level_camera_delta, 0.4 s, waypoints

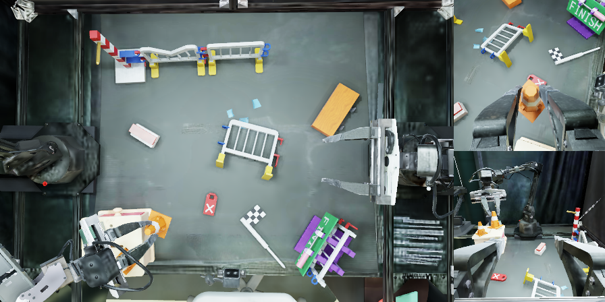R 170 549 -7, -100 -3 2, 2 2 100, 63. L -172 608 -149, 74 59 33, 41 0 -91, 18. Camera 853, -3 100 2, 100 3 0

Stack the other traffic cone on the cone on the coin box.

R500500500500500500500 L415490401500539506482
